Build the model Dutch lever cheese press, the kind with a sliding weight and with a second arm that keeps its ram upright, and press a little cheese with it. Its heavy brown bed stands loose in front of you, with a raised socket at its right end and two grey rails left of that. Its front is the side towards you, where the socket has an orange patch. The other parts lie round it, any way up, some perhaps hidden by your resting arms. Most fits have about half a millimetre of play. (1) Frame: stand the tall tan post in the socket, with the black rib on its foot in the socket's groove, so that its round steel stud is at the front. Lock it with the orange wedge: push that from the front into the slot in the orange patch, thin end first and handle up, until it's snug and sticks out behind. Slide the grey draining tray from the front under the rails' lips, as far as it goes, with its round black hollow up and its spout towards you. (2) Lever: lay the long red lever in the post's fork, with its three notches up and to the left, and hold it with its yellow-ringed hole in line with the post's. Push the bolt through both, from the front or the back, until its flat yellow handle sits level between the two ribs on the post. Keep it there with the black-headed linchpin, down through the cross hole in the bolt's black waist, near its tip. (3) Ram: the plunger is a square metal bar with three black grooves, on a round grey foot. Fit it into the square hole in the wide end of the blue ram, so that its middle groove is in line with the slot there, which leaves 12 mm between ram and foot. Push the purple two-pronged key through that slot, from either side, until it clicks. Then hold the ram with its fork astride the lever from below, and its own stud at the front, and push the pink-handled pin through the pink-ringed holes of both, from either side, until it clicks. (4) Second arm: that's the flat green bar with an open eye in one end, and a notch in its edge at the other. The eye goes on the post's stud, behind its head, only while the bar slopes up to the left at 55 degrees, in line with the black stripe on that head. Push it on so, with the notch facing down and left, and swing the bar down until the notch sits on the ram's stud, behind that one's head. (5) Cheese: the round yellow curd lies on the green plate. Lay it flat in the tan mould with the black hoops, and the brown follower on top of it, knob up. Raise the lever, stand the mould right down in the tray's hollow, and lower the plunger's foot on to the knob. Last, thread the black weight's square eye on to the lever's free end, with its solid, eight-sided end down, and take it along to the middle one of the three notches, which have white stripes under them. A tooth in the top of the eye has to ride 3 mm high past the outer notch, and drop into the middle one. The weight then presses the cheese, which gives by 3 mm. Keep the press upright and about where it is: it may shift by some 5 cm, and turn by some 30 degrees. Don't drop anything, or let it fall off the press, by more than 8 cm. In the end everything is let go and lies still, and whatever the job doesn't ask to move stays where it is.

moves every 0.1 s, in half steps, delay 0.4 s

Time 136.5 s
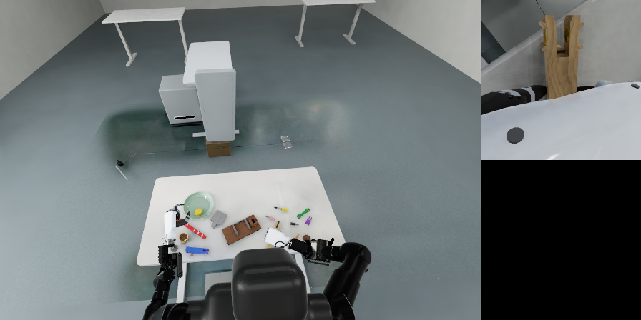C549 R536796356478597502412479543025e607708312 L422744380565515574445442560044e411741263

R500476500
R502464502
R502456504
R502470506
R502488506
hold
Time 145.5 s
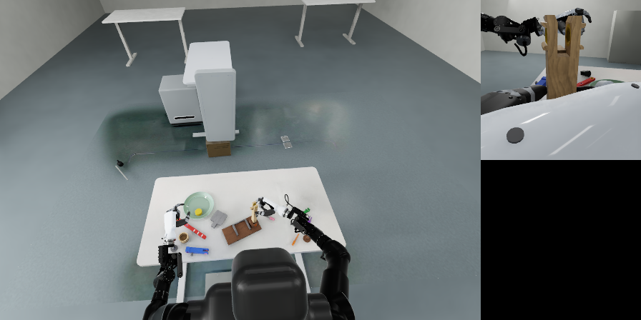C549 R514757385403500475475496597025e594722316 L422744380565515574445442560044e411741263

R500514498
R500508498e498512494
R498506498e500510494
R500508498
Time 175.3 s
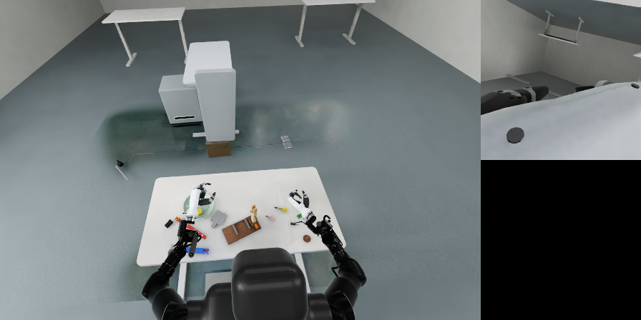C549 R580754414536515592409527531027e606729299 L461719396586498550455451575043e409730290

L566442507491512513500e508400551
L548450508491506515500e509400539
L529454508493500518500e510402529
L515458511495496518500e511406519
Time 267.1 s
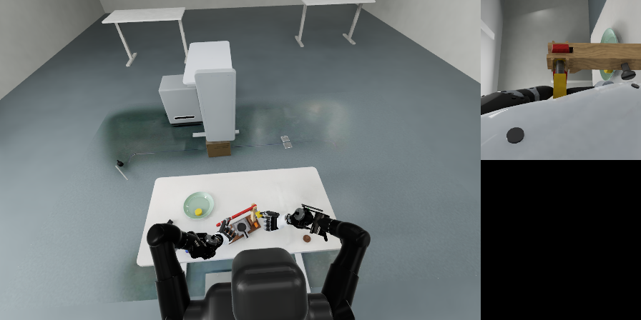C549 R518752374414499552500600503011e597682320 L477751370530502596499600499019e430664316

R493500514500498500494
R493500516
R493500514
R495500512
R495500510
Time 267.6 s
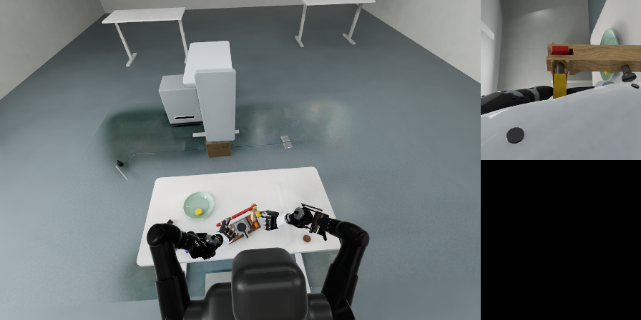C549 R518752375414499552500600502011e597682321 L477751370530502596499600499019e430664316

R495500510
R495500510
R495500510
R498500506e488494505
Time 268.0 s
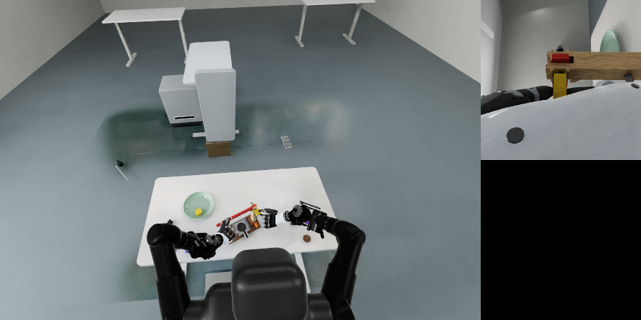C549 R517752377414499551500600502011e595683322 L477751370530502595499600499019e430664316

Re492492503
hold
hold
hold
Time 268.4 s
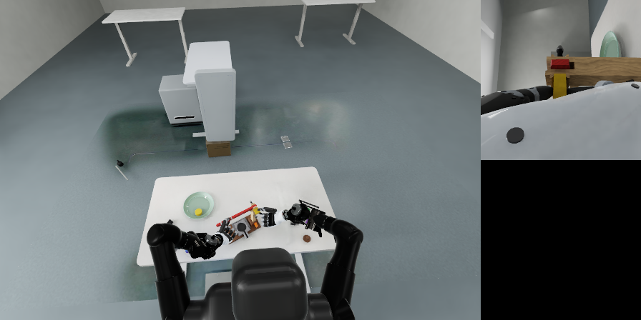C549 R516752379414499551500600502011e593683323 L477751370530502596499600499019e430664316

L500508500502500494490
L500516500505500488490
L502520500507500486490
L502522500507500486490
R500500500500500498514 L500514500503500492514
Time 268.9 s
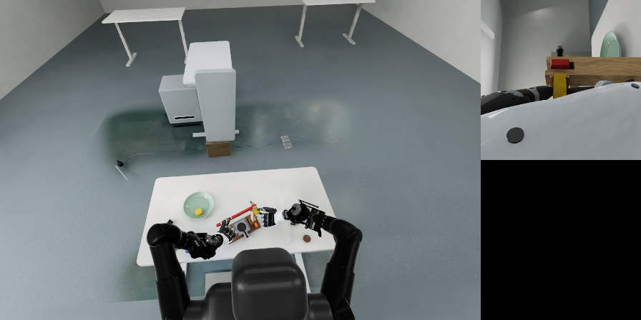C549 R516752379414499551500600502011e592683323 L477751370530501596499600499019e429665316

L500506498e508502503
Le510496503
R500502498498500500493 L504496502502500500493
R500502498498500500493 L502496502502500500492
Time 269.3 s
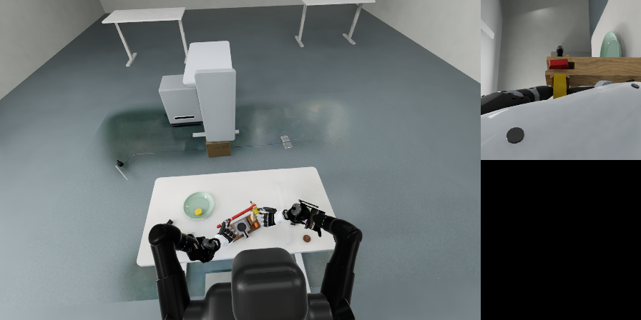C549 R516752379414499551500600502011e592682323 L477755370530494595508600503019e428670318

hold
hold
hold
hold
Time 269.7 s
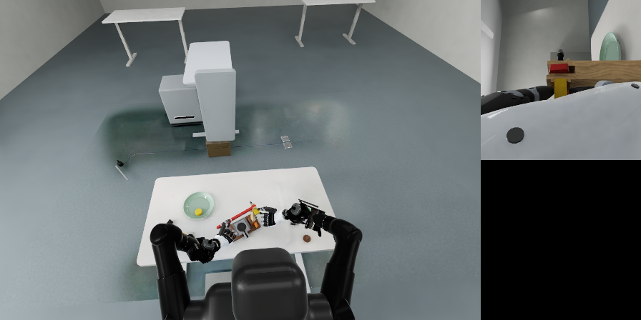C549 R516752380414499551501600503014e592682323 L476755369530495595508600503022e429671318

R500500500500500500509 L500500500500500500510
R500500500500500500509 L500500500500500500510
hold
hold
hold
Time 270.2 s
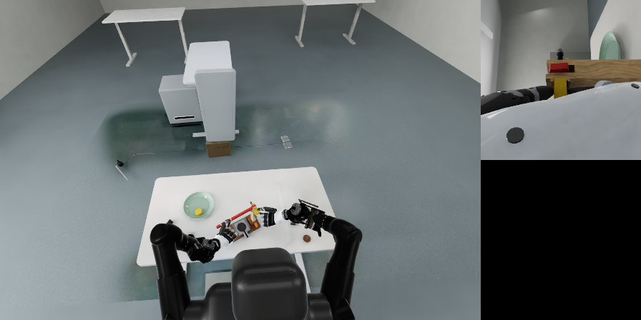C549 R516752380414499551501600502013e592682323 L477755370529494595508600504020e429671318

hold
R500500500500500500516 L500500500500500500516
R500500500500500500516 L500500500500500500516
R500500500500500500509 L500500500500500500509
hold
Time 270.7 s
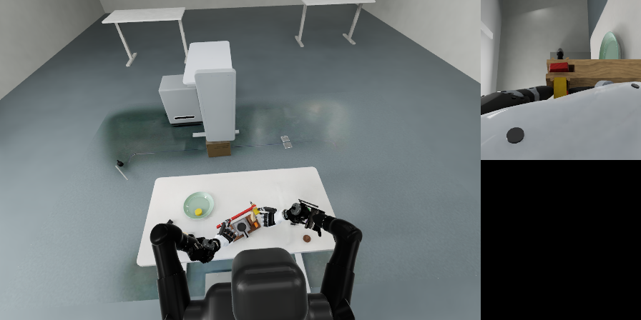C549 R516752380414499551501600502014e592682323 L477755370529494595508600504022e429671318

hold
hold
hold
R502500498 L500500498
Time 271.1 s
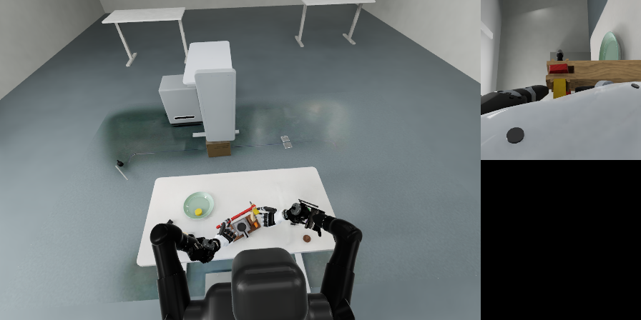C549 R516752380414499551501600502027e592682323 L477755370529494595508600504035e429671318

R506500496 L498500494
R517500491 L495502484
R523500488 L492502475
R519498491 L493502481
R519496491 L493502481e514492501
R521496488 L490502477e518490501
R519498491e507486492 L501498480
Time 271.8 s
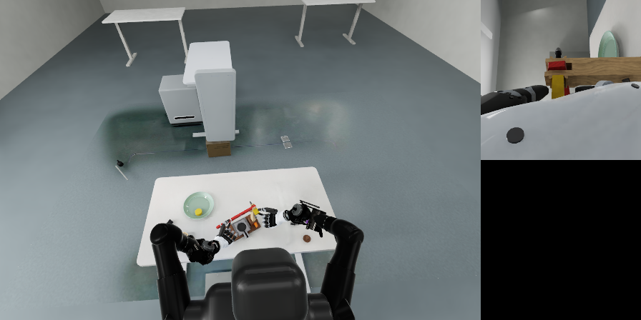C549 R518752378414500551501600502027e593682323 L476755367530494595508600504035e429670318

R518500495502496494500e500484496 L501498492
R520500496507490490500
R524502496507488488500
R526504496505492490500 Le520492501
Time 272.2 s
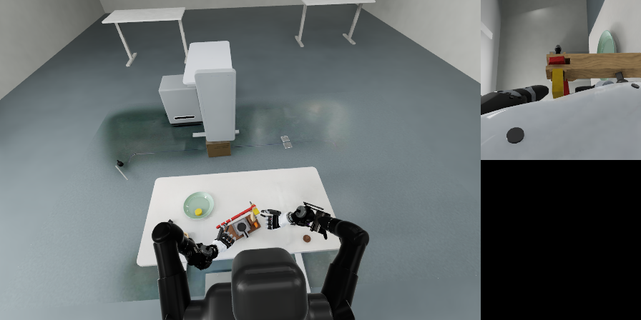C549 R522752376414500551501600502027e596681321 L474756363529494595508600504035e431670318

R522504500507488488500 Le524492504
R524510500507484482500 L508498499
R522508504509486483500e482480505
R520508501509484483500e477480506
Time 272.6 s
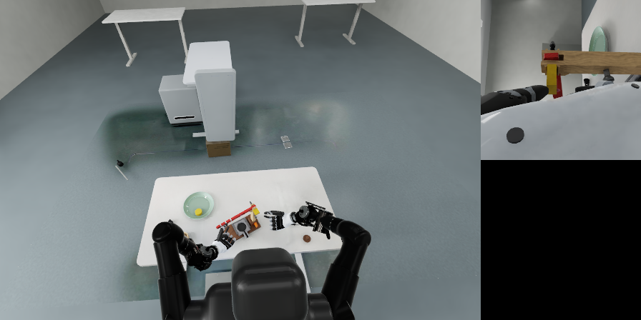C549 R526754374411505546508600505027e596678320 L474756363529494596508600503035e431669318

R518506503509480481500
R514506503507484484500
R516508503507484482500 Le520494501
R520512501509482481500 Le520492501
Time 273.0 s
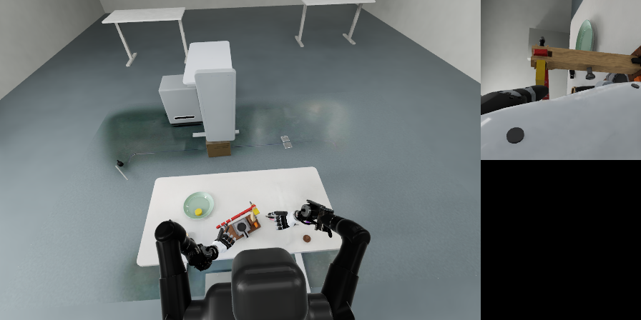C549 R532757374408513537519598511027e595676320 L475755363530494595508600504035e434668318

R514508503509484485500 L506498500
R514510503507484484500e467484508
R518512503509482481500e461482509
R508504505509484483500
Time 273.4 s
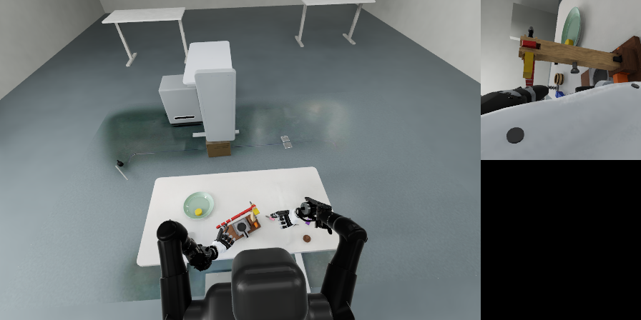C549 R537759374407524526530593519027e591674321 L474756362529494595508600503035e435668319

R510506505507484484500
R518514503509480481500
R514512503507484484500
R512510503507484484500e467490506
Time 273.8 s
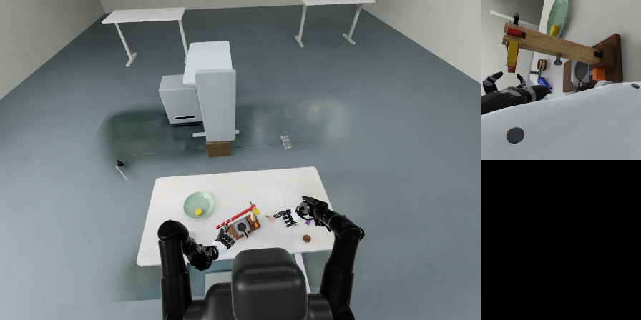C549 R541762375408535517539588529027e586672323 L475756362530494595508600504035e436668319

R520514503510482479500e462488505
R508506503507484484500
R508508503507484484500
R518514505510480479500
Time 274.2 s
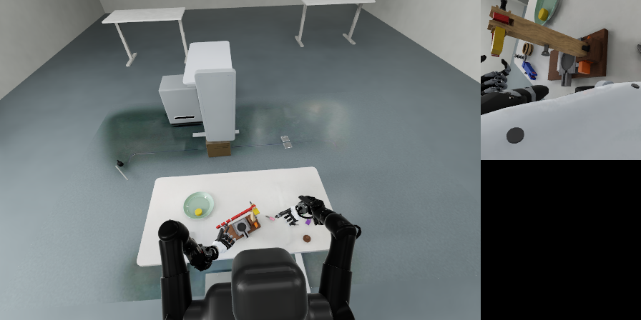C549 R545765375411546509545581538027e582671324 L475756362530494595508600504035e436667319

R512510503507484484500
R512512503507486484500
R518516503508482479500e466498503
R510512501505484484500e468498504
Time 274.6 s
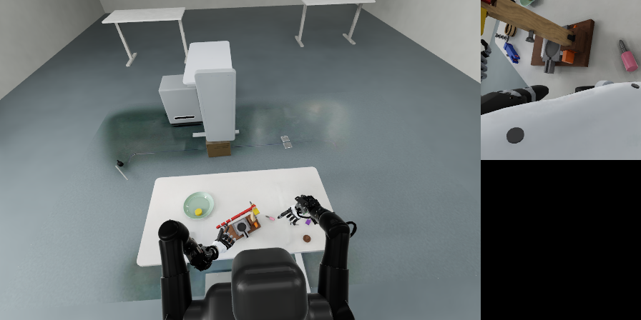C549 R549767376418557501551572548027e577670324 L475756362530494595508600504035e436667319

R508510503507482484500
R516514505510480479500
R510512501505486484500
R510514501505486484500
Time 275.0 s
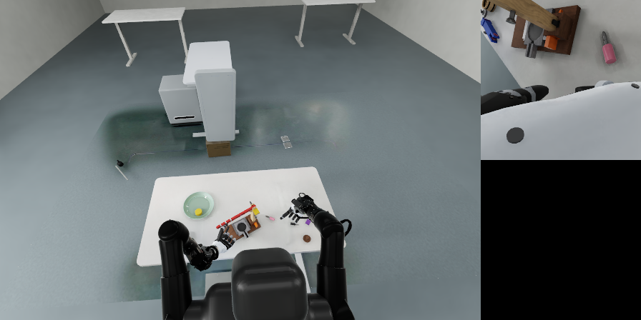C549 R553770377426567496553562557027e572670325 L475756363530494595508600504035e436667319

R518518503509482481500
R510514499505484484500
R512516499505484484500
R518520503508480479500
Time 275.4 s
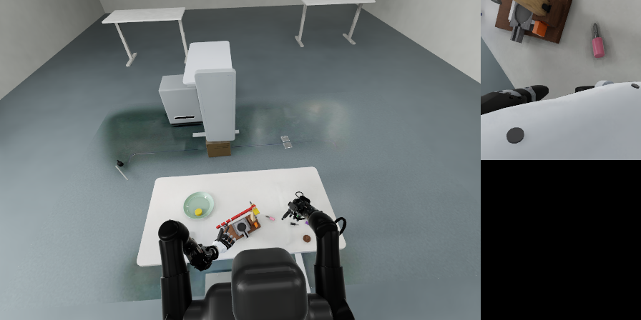C549 R555772378435575492553553566027e568670326 L475756363530494595508600504035e436667319

R512518497505484484500e500508504
R510518497505486484500e504508504
R522520500507484481500
R514518499505486484500
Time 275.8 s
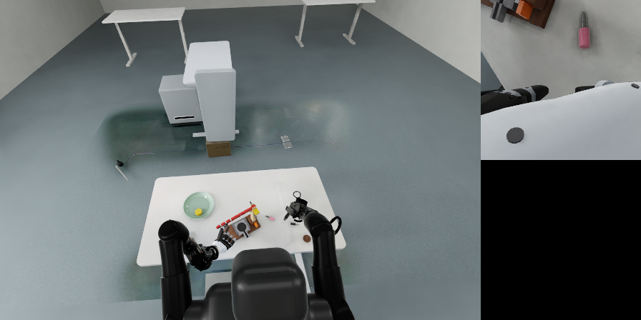C549 R560775380448585490551540576027e564671326 L475756363530494595508600504035e436667319

R510520499503486484500
R516522501505482480500
R512520499505484484500e504514504
R510520497505484484500e510514505
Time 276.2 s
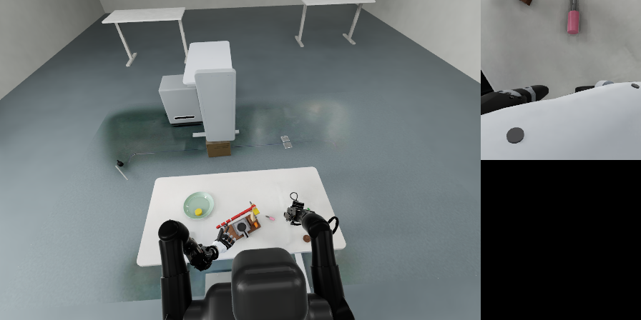C549 R564778381461591490546529584027e562673327 L475756363530494595508600504035e436667319

R518520497505486484500
R516522497505486484500
R508516497503492490500
R504516494501492492500e510512505
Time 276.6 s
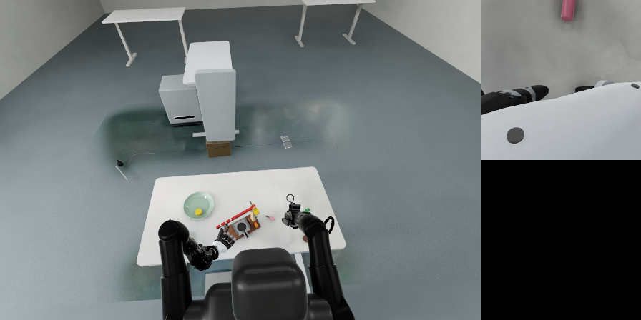C549 R566781382474596490539520590027e560675327 L475756363530494595508600504035e436667319

R508516499503490490500e512514505
R514518497503492490500
R512516497503492490500
R506514496503492490500
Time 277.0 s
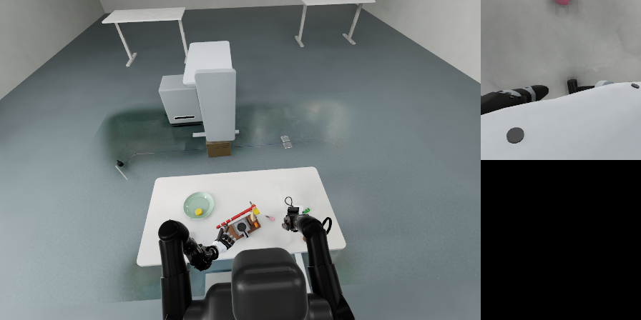C549 R569784382484598492533513594027e559678328 L475756363530494595508600504035e436667319

R504510496500494494500
R502510496500496496500e512510503
R504512498500496496500e514512503
R508512499500498496500
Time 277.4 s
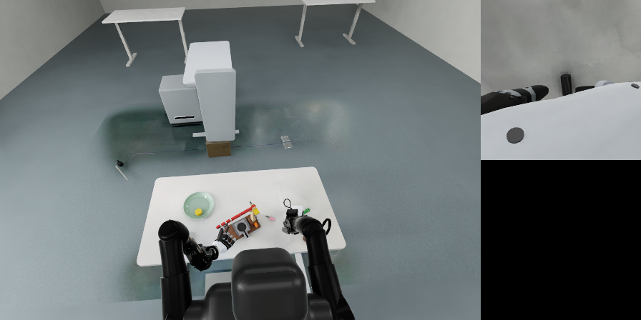C549 R571787383491599495528508596027e560681329 L475756363530494595508600504035e436667319

R506510498
R502510498502496496500
R504510500
R504512498500496496500
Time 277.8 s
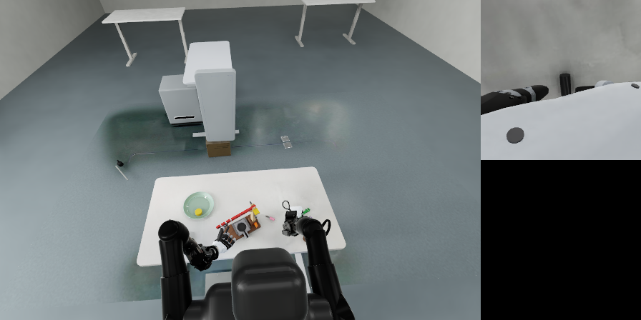C549 R571788383495600495525506597027e560683329 L475756363530494595508600504035e436667319

R504510498
R502510498500496496500
R504508500
R502510498500496496500e510510503
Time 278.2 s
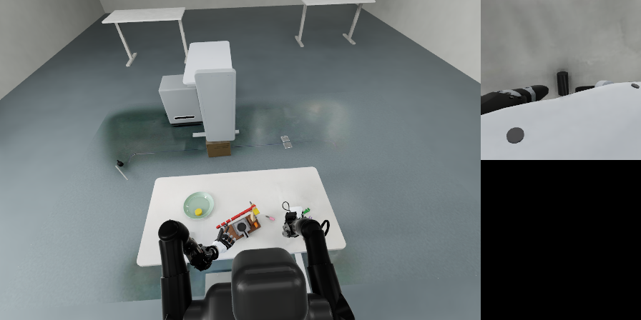C549 R572790383498600497523504597027e560685329 L475756363530494595508600504035e436667319

R502510498e510510503
R506510498500500498500
R504504500
hold
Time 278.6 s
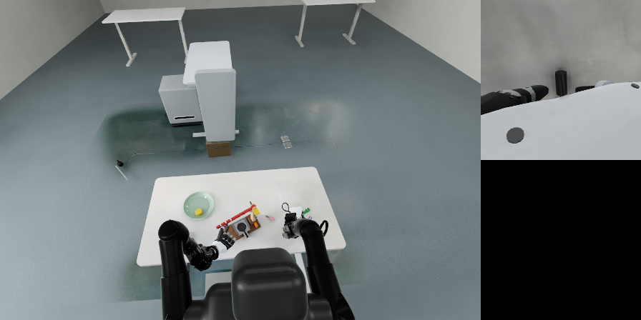C549 R573791383500600497521503598027e559687329 L475756363530494595508600504035e436667319

hold
hold
R500520498
R500540498
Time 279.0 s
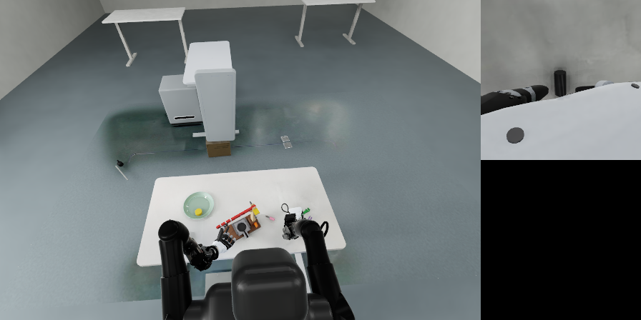C549 R573793383502600498520502598028e560689330 L475756363530494595508600504035e436667319

R500540494
R500526494
R500516498500498500491
R500512500500498500491
R500508498500500500490
R500504498500500500494
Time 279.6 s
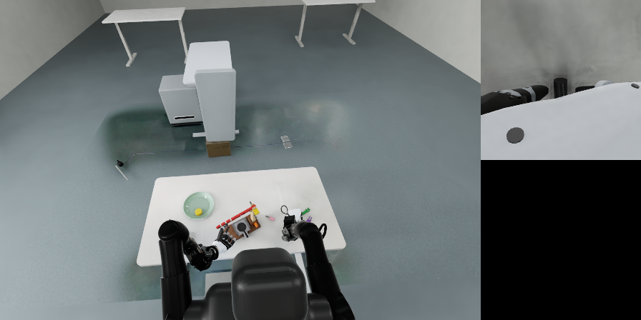C549 R573798383502600498520502598028e560693330 L475756363530494595508600504036e436667319

R500502498500500500484
R500500500500500500486
R500500500500500500492
R500500498500500500492
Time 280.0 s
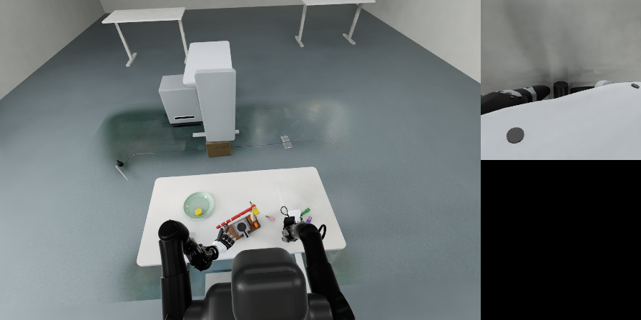C549 R573800383502600498520502598018e560695330 L475756363530494595508600504036e436667319

R500500498500500500492
R500488500
R500476500
R502462504
R502454504e512458499
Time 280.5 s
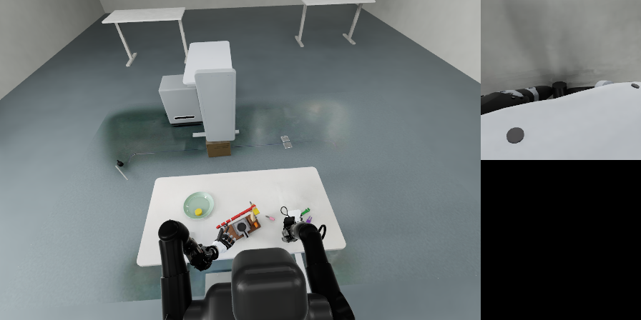C549 R573800383502600498520501598012e560695330 L475756363530494595508600504036e436667319

R500470504e512472499
R504486506
hold
hold
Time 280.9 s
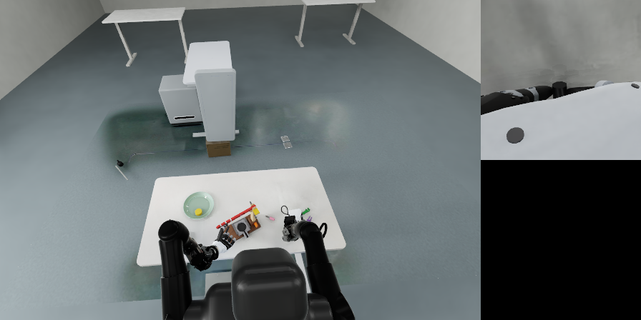C549 R573796383502600498519502598012e560691330 L475756363530494595508600504036e436667319

hold
hold
hold
L497500488
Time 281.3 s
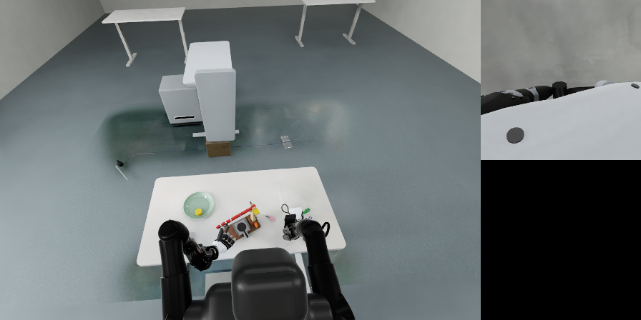C549 R573793383502600498520501598012e561688330 L475756363530494595508600504036e436667319

L492500477
L494504475
L494498475
L494494473
L494490473e518486497
L492488475e520486497
L500490476
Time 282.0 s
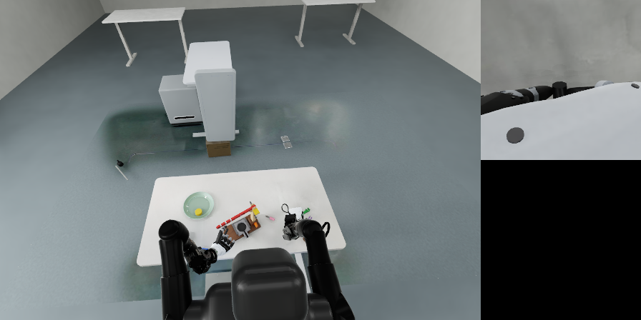C549 R573793383502600498520501598012e561688330 L473755359529494595508600504036e437667319

L497492480
L497494482
L495494484
L495494484
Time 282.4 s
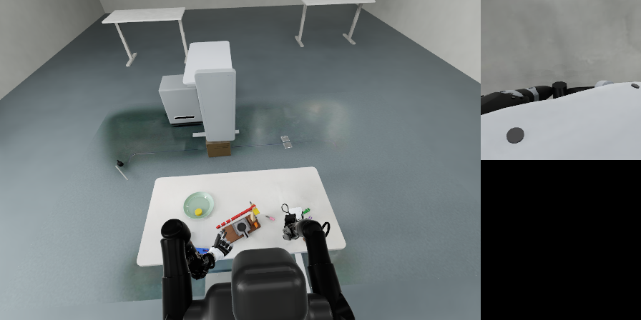C549 R573793383502600498520501598012e561688330 L472753354529494595508600504036e439666318

L497494486
L497496488
L497496488
L499496488
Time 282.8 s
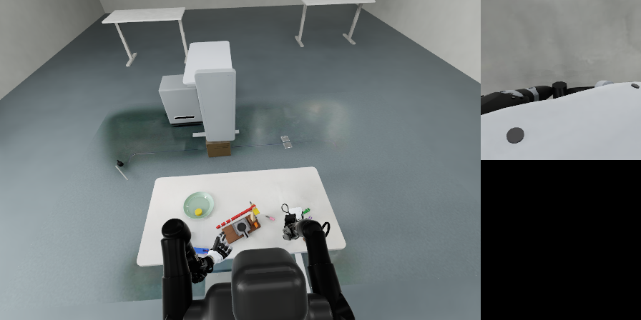C549 R573793383502600498520501598012e561688330 L471752351529494595508600504036e439665318

L499496490
L499498490
L499496492
L499498492
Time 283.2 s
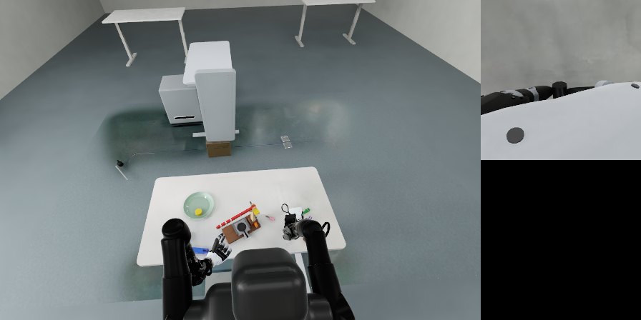C549 R573793383502600498520501598012e561688330 L470751348529494595508600504036e440664318

L497496492
L497498490
L500498494
hold
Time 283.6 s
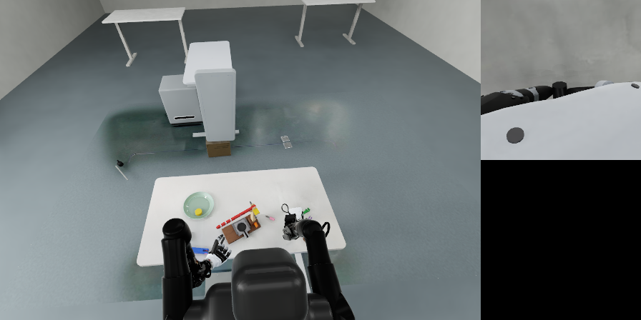C549 R573793383502600498520501598012e561688330 L470750347529494595508600504036e440664318

hold
hold
hold
hold
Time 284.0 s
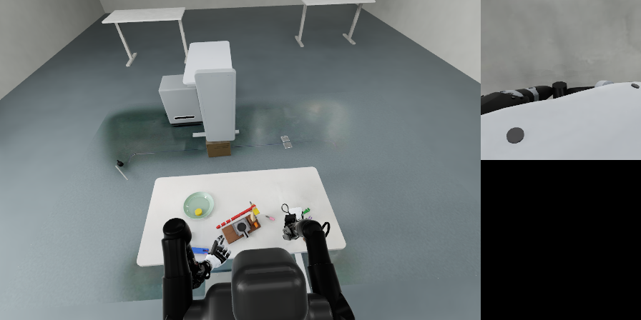C549 R573793383502600498520501598012e561688330 L469750345530494595508600504036e440664318

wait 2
L469504510500490502500e488502499
L389512530501468510500e460504495
L299518539505444518500e433508489
L250518519504432522500e417514484
L264514490502438522500e421514480
L341506480501458514500e445510482
L435502487502482504500e475504492
L486500497
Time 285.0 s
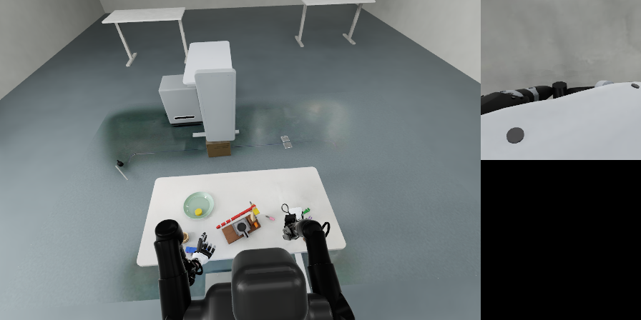C549 R573793383502600498520501598012e561688330 L440753350503494600496600506036e433664316

hold
hold
hold
hold
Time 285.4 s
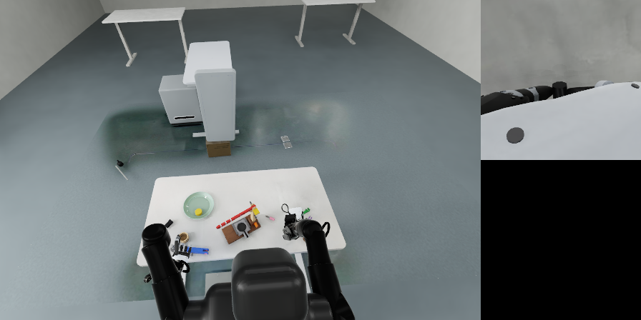C549 R573793383502600498520501598012e561688330 L414754347480493598486599504036e423666314

hold
R496502498e502500500
R486506493498500506492e512500501
R475512488497500514492e526502502
R465514485497502520492e540504501
R457508487498504526492e552506500
R452496494502504530492e560506496
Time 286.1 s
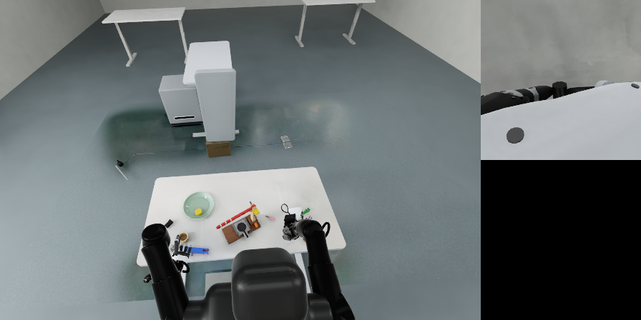C549 R572793383501600498519502598012e562688330 L413754347479493598486599504036e423666314

R449480506505504534492e569506493
R450460520511506537492e573508487
R457438537517508535492e578508482
R470418550522508534492e578508476
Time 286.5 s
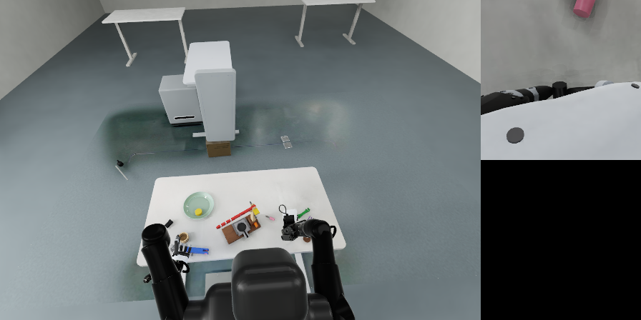C549 R562794381484599497518506598012e570689330 L413754347479493598486599505036e423666314

R487396561526510534492e576506472
R509380569532512530492e575504467
R527370568534512527492e569504465
R542366561535514521492e563502463
